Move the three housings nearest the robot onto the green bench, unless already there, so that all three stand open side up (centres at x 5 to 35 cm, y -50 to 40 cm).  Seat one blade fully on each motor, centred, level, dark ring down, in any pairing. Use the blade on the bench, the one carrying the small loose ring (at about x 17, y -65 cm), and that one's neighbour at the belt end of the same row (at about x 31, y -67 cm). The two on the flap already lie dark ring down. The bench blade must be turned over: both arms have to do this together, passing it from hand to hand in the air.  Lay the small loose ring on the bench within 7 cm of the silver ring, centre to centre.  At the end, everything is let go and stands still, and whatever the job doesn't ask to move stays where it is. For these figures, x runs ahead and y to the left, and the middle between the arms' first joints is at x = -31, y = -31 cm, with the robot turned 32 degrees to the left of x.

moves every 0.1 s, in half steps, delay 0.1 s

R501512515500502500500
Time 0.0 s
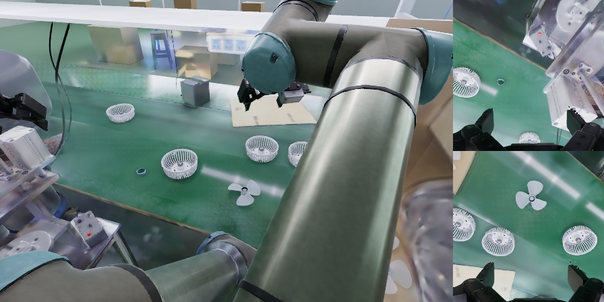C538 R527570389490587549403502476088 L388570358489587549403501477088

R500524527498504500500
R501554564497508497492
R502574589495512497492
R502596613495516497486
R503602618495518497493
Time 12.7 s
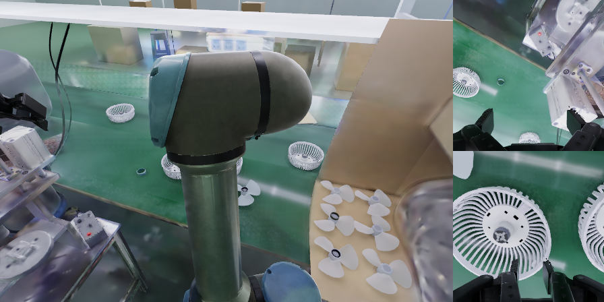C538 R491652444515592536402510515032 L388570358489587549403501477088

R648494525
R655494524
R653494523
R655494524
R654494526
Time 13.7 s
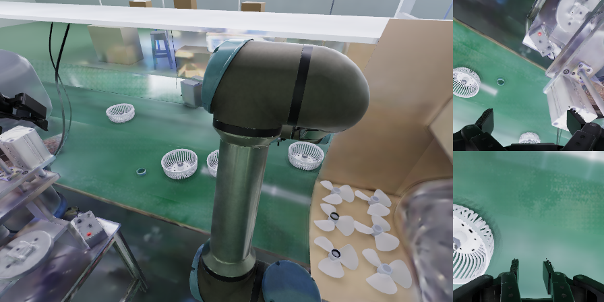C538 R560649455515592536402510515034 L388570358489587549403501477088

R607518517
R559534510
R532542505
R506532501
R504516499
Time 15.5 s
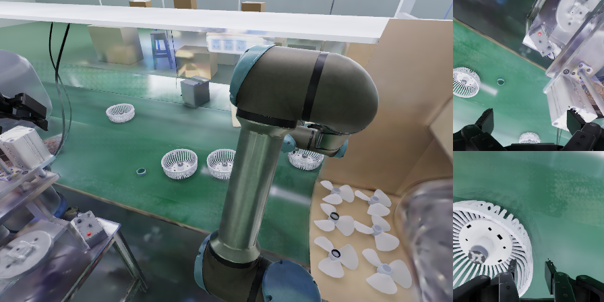C538 R577662457514592536402509515037 L388570358489587549403501477088

R498510500
R500504502500500498463
R500500500500500498463
R500498500500500500465
R500500500500500500481
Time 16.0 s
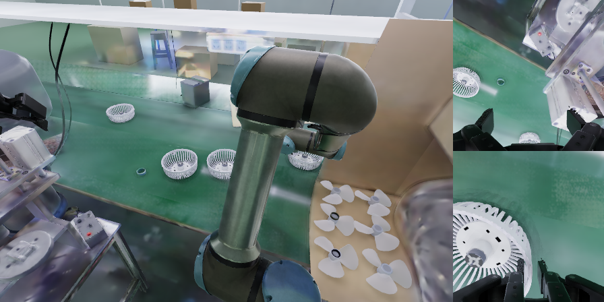C538 R577664457515592536402510515012 L388570358489587549403501477088

hold
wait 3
R500484500
R500468500
R486450489
R474444480
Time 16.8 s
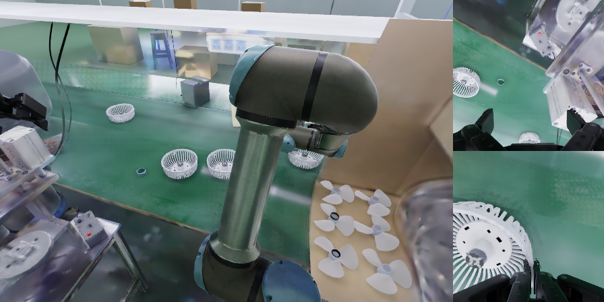C538 R577661457515592536402510515004 L388570358489587549403501477088

R442462451
R421480434
R400494411
R399492406
R405492396
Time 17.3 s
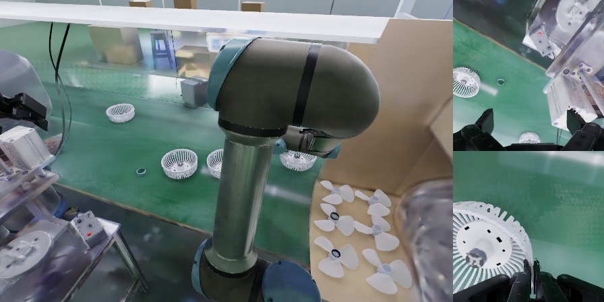C538 R561655443515592536402510515004 L388570358489587549403501477088

R416490392
R446500407
R468510425
R491534459
R495548476
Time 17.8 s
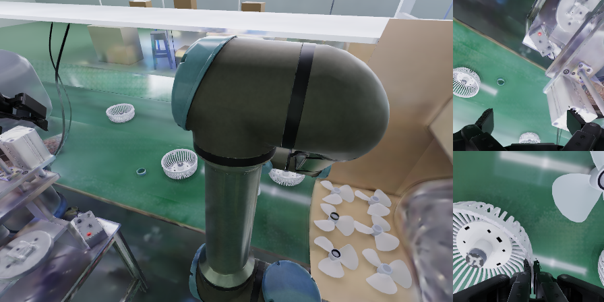C538 R547655423515592536402510515004 L388570358489587549403501477088

R499546496
R499534498
R500514500
R500508500
hold
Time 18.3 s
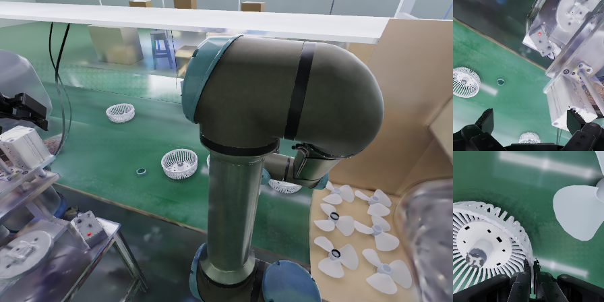C538 R547663421515592536402510515004 L388570358489587549403501477088

hold
R500500500500500500528
R500500500500500500528
R500500500500500500527
R500500500500500500514
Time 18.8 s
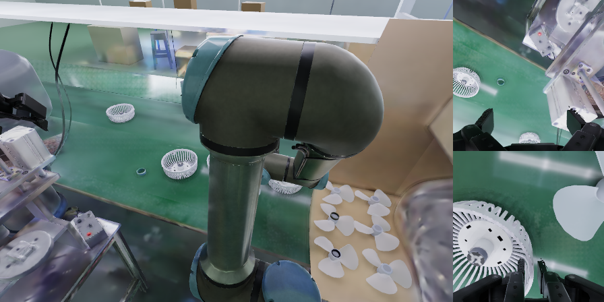C538 R547663421515592536402510515024 L388570358489587549403501477088

R500480500
R500462500
R513440487498502501500
R527436471495504503500
R562456437488508507506
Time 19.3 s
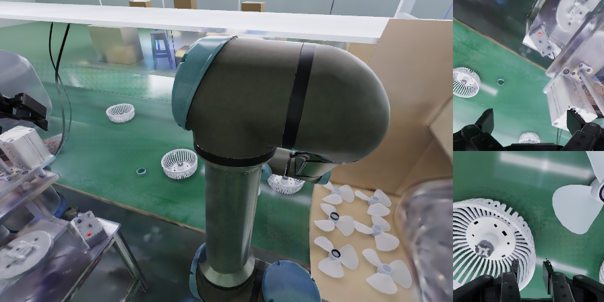C538 R548656420514593535402510516032 L388570358489587549403501477088

R587482411484510508506
R608502388479512511510
R611502384479510511500
R614500383476512513509
R614500383477512511505
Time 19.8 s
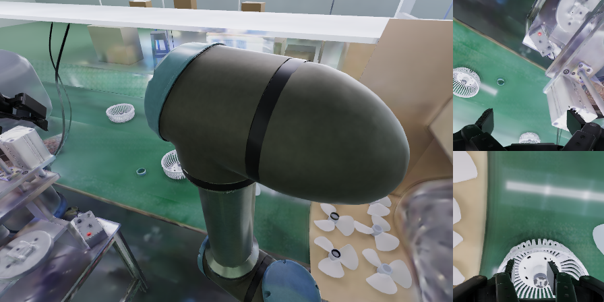C538 R569652398509597520403505522042 L388570358489587549403501477088

R614500383477512511509
R614500381479512511500
R600508398481510510507
R584516413484510508500
R549534450490504506500
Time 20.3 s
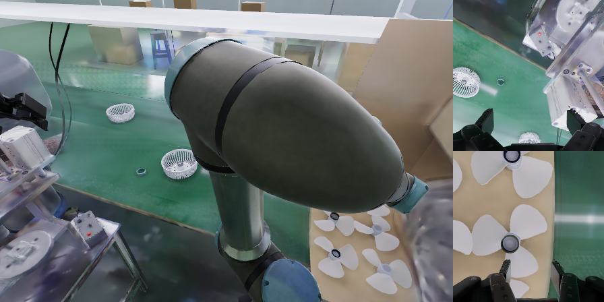C538 R593653373502600503405501531053 L388570358489587549403501477088

R525542473495502503500
R503532495
R501514496
hold
hold
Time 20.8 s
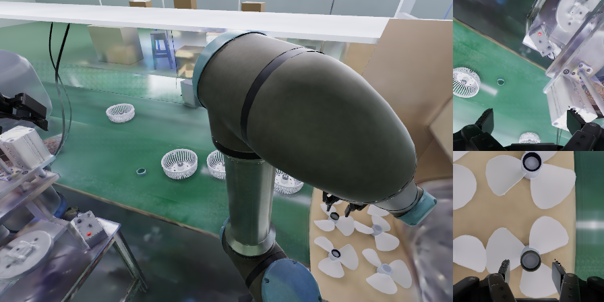C538 R598659368500600500405500532054 L388570358489587549403501477088

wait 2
R499508498
R497518495
R497522495
R499522496
R500514498
R500512498
R500504500500502500460
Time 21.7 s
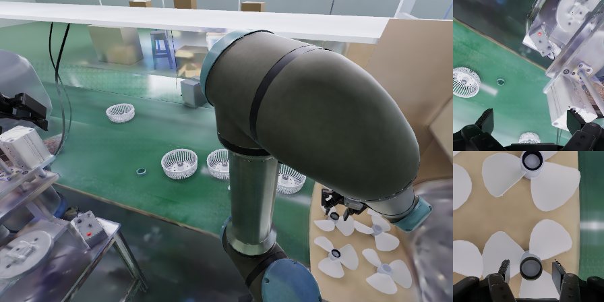C538 R598663368500600500405500532054 L388570358489587549403501477088

R500502500500502500460
R500500500500500500460
R500500500500500500464
R500500500500500500473
R500500500500500500474
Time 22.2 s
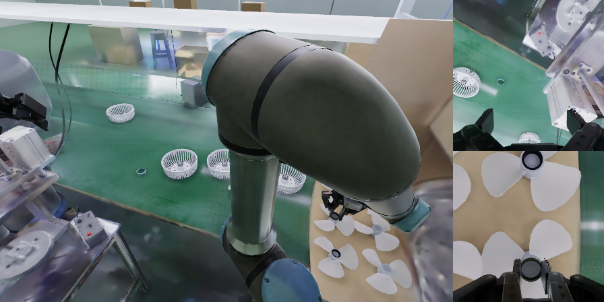C538 R597664367500600500405500532027 L388570358489587549403501477088

R500500500500500500473
hold
R500482500
R498464501
R477450511500498500490
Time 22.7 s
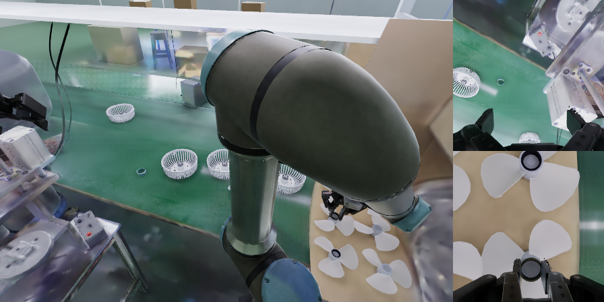C538 R597662367500600500405500533027 L388570358489587549403501477088

R455450518500496500490
R411468537500492500490
R384486547500490500490
R359500557500488500490
R357500557500490500490
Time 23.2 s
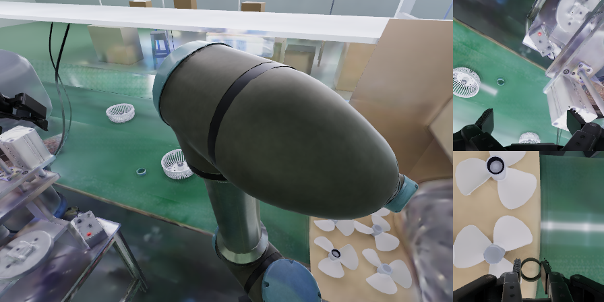C538 R581655374500600500404500528027 L388570358489587549403501477088

R353498558500490500490
R353500558500490500490
R355500558500488500490
R357500559500488500490
R357500559500488500490
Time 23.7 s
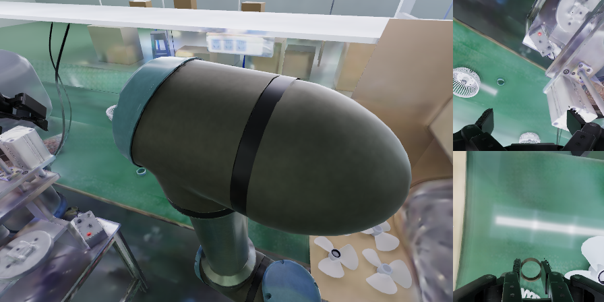C538 R548655387500600500402500520027 L388570358489587549403501477088

R354500560500488500490
R354500560500488500490
R354498560500488500490
R355500558500490500490
R355500558500490500490
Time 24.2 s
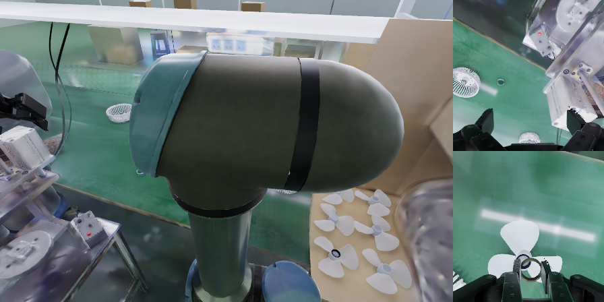C538 R515654401500600500401500510027 L388570358489587549403501477088

R355502558500488500490
R355500558500488500490
R355500558498488500490
R355500556498490500490
R355502558500488500490
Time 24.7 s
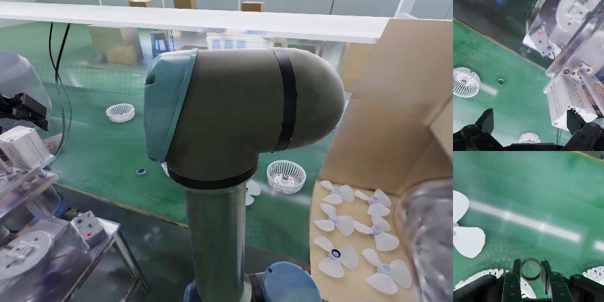C538 R482654415500600500400500501027 L388570358489587549403501477088

R353502556500488500490
R353502558500488500490
R355502556500490500490
R355502558500490500490
R355502556500488500490
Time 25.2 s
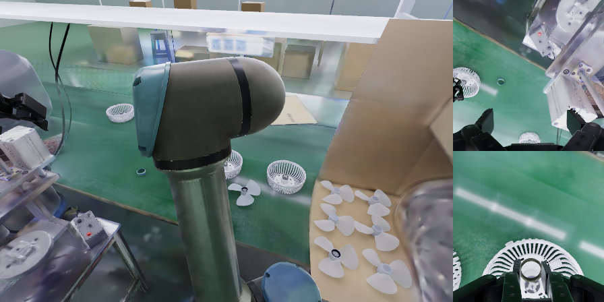C538 R449654428500600500400500493027 L388570358489587549403501477088

R353502558498488500490
R355502556500488500490
R362514556500490500490
R367526551500490500490
R403564537498492500490
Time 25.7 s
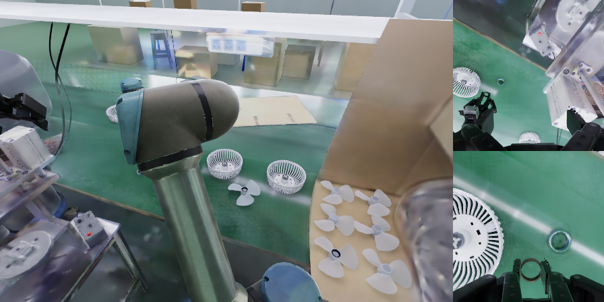C538 R417655441500600500401500484027 L388570358489587549403501477088

R431590525
R471588510
R483564504
R498538500
R500530498
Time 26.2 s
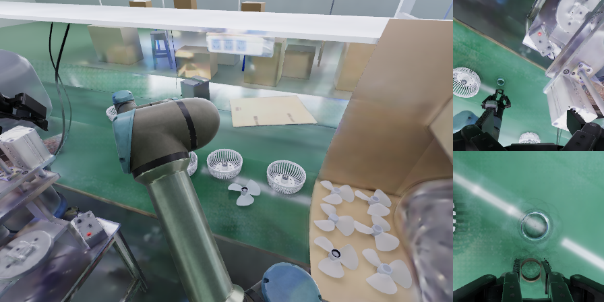C538 R405670446500600500402500481027 L388570358489587549403501477088

R500514500
R499508498
hold
hold
hold
R498502500500500500517
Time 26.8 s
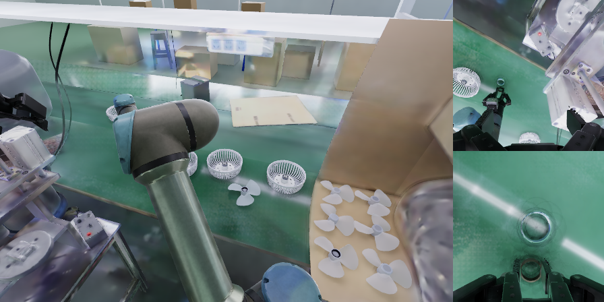C538 R405673446500600500402500481027 L388570358489587549403501477088

R500502500500500500517
R500500500500500500517
R500498500500500500509
R500482500
R500464500
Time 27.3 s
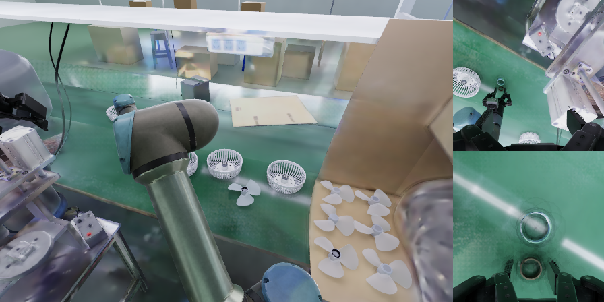C538 R405673445500600500402500481044 L388570358489587549403501477088

R514426495
R527396492502504500500
R569408477502510500500
R602436466500516500500
R634472453500520500500
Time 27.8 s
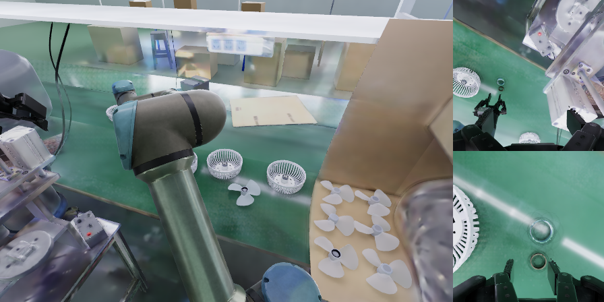C538 R413658442500600499401500484044 L388570358489587549403501477088

R641486451500520500500
R648498448502522500500
R648498448502522500500
R648498448502522500504
R648500448500522500500
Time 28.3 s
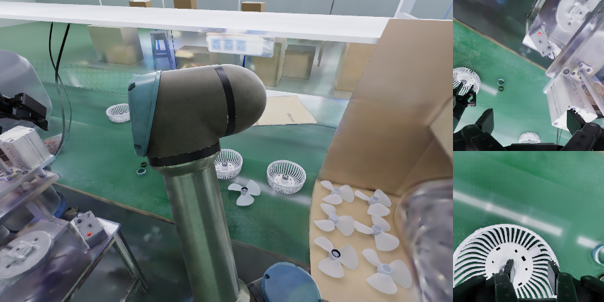C538 R445656431500600500400500501044 L388570358489587549403501477088

R647500450500522500505
R648500448500522500500
R648500448502520500500
R648500448502520500500
R648500448500522500500
